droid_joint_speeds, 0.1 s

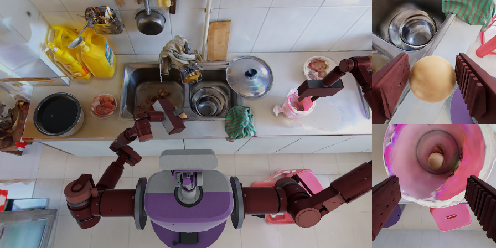R joints 56 39 -50 -71 118 82 8, 482 -614 185, -1 1 -100, 0 -100 -1, 58. L joints 23 98 -46 -117 -39 112 -17, 396 20 206, 30 -54 -79, -87 -49 0, 40. Camera 12 2 1221, 32 0 -95, -2 -100 -1

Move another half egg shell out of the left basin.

[0.00, 0.00, 0.00, 0.00, 0.00, 0.00, 0.00, 0.37, 0.78, -0.43, 0.30, 0.13, 0.40, -0.94, 0.44, 0.59]
